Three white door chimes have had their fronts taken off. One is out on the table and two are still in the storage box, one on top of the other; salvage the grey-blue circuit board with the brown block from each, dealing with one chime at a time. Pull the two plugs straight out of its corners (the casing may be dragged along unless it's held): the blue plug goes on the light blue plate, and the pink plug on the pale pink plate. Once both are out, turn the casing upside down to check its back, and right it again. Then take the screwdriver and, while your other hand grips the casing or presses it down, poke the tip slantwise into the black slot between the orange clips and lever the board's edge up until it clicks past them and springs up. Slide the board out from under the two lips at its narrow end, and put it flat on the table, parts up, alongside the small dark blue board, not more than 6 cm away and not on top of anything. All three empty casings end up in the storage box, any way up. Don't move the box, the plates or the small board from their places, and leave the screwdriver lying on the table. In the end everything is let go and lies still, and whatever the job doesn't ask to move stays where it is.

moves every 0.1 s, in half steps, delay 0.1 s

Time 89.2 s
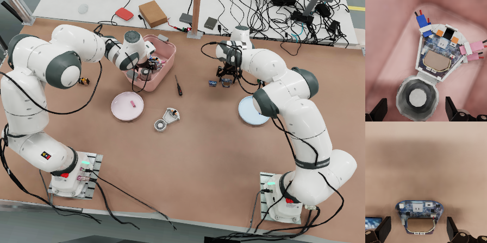C566 R576780437497597476599500486083e596662347 L452768449500598522600501493086e401632356

L501520512
L501508510
L499500510
L499498510
L499496508
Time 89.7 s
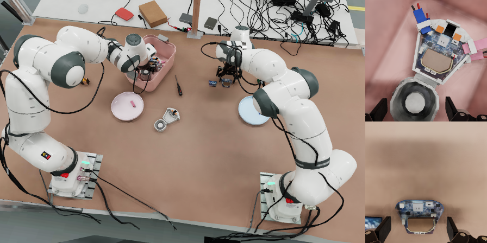C566 R576780437497597476599500486083e596662347 L453772449500598522600501493086e402635358

L499498508
L497498508
L497500506
hold
L498502498502500500460
L500502496500500500460
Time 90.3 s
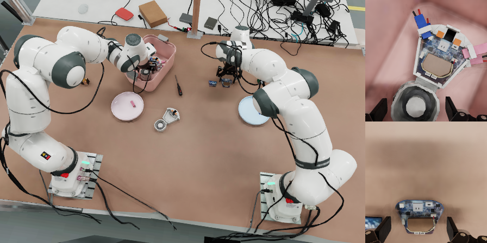C566 R576780437497597476599500486083e596662347 L453771451501597524600501493085e402635358

L497500494500500500460
L497500494500500498460
L498498496500500498460
L498498496500500498460
L497498494500500500460
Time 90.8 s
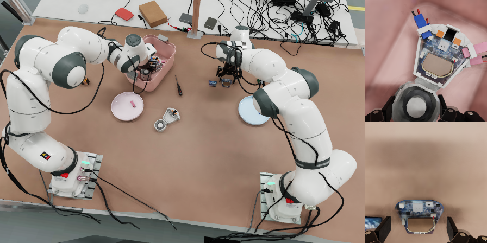C566 R576780437497597476599500486083e596662347 L453771451501597524600501493066e402635358

L497498494
L497498494
L497498494
L497498494
L497498494
L497498494
L497488494
L497478494
L497452494
L497426494
L495390494
L495364490
L495348486
L496342482496504500490
